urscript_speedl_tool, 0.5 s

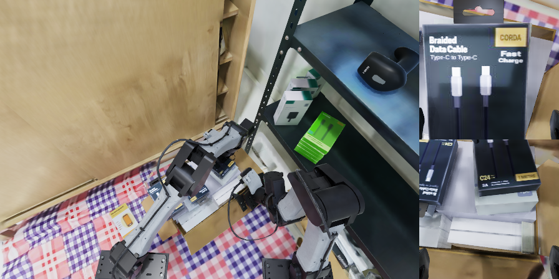R 144 889 288, -50 69 53, 73 0 68, 97. L 53 918 436, -26 95 17, 66 5 75, 98. Camera 1226, 2 87 49, 100 -2 0

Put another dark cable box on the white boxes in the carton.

speedl(in_tool([0.000, 0.000, 0.000, 0.00, 0.00, 0.00]), a=5) # right
rq_move(0) # right
speedl(in_tool([-0.008, -0.010, 0.026, 0.04, 0.00, 0.03]), a=5) # left
rq_move(0) # left
